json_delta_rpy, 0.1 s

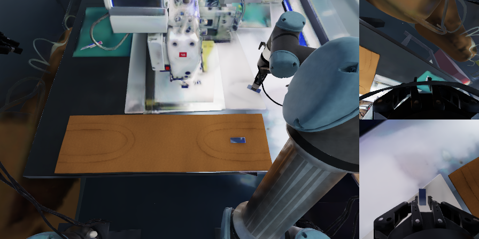R 598 -338 43, 1 0 -100, -85 53 0, 33. L 671 599 188, 33 -47 -82, 82 58 0, 36. Camera 69 0 753, 46 -1 -89, -1 -100 1

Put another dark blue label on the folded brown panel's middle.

{"right": {"position": {"x": -0.3, "y": 0.1, "z": -2.4}}}
